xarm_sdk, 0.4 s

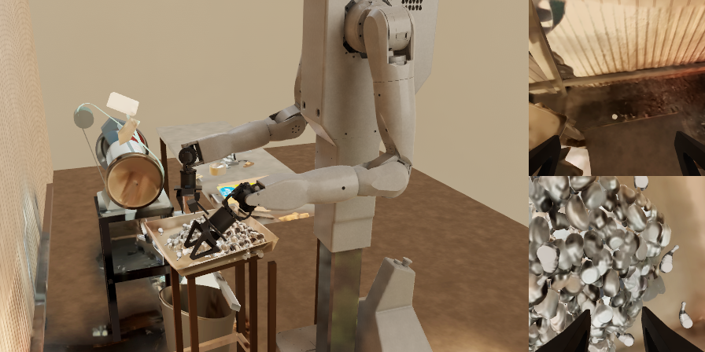R 515 -247 127, 7 18 -98, 98 -20 3, 40. L 596 280 243, 78 7 -62, -2 -99 -13, 89. Base. Camera 797 1555 922, -29 -89 -34, -95 31 0
right.set_servo_cartesian([514.8, -246.9, 126.7, 178.2, -10.9, 78.7])
right.set_gripper_position(380)
left.set_servo_cartesian([595.9, 280.4, 242.9, -167.9, -50.6, -10.6])
left.set_gripper_position(840)
base.move(0.0, 0.0, 0.0)

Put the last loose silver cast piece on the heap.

right.set_servo_cartesian([570.6, -302.1, 117.6, 179.4, -1.5, 93.1])
right.set_gripper_position(343)
left.set_servo_cartesian([595.7, 280.7, 243.2, -167.9, -50.5, -10.5])
base.move(-0.1, -0.1, 0.0)
